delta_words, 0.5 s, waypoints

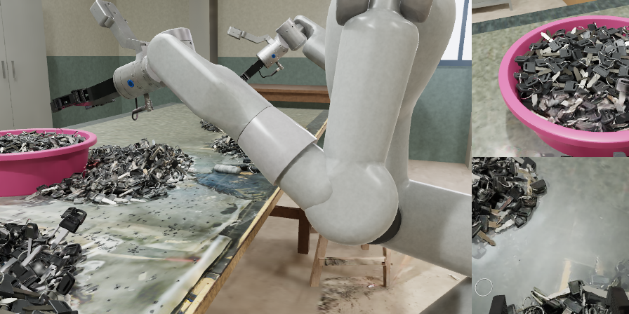R -21 109 1373, -75 66 -6, -3 5 100, 71. L -302 92 823, -83 33 45, 48 3 88, 71. Camera 294, 0 23 97, 100 -1 0

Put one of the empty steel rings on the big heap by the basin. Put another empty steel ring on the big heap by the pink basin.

R left 33 down 71 near 73 tipaway 2 ccw 1 tipright 24 L right 98 down 40 away 37 tipnear 26 cw 10 tipright 16
